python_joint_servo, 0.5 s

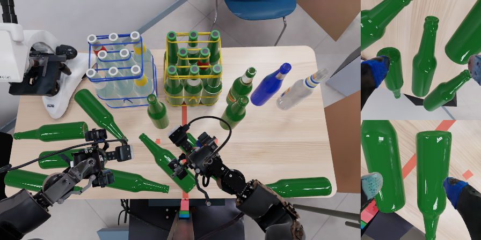R joints 19 18 -48 101 24 -10 -82, 234 -12 124, 19 20 -96, 66 -75 -3, 77. L joints -36 -69 67 110 -33 -30 63, 230 253 139, 18 14 -97, -97 -16 -21, 91. Camera 155 -4 873, 25 2 -97, -1 -100 -2
right.servo_j([0.326, 0.315, -0.839, 1.755, 0.422, -0.174, -1.433])
right.gripper.move(0.077)
left.servo_j([-0.633, -1.210, 1.176, 1.915, -0.572, -0.518, 1.099])
left.gripper.move(0.091)

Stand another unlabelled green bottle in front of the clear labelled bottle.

right.servo_j([0.663, 0.115, -1.223, 1.496, 0.602, -0.429, -1.561])
left.servo_j([-0.621, -1.230, 1.232, 1.754, -0.411, -0.627, 1.070])
left.gripper.move(0.093)
